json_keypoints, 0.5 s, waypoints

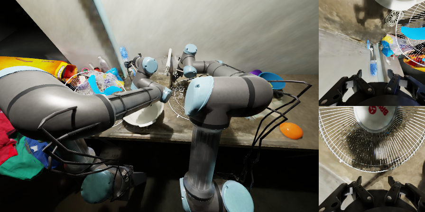R 757 -74 78, 17 17 -97, -71 70 0, 88. L 731 258 274, 70 55 -45, -59 81 7, 87. Camera 71 -1 772, 51 8 -86, 7 -100 -5
{"right": {"points": [737.3, -94.9, 194.5, 795.7, -112.1, 78.0, 719.3, -36.4, 78.2]}, "left": {"points": [646.6, 191.6, 327.8, 699.5, 301.0, 277.9, 762.4, 214.6, 270.1]}}

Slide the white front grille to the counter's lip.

{"right": {"points": [739.7, -88.9, 186.5, 798.0, -105.9, 69.8, 720.6, -31.1, 69.9]}, "left": {"points": [646.6, 191.6, 327.8, 699.4, 301.1, 277.8, 762.4, 214.5, 270.0]}}
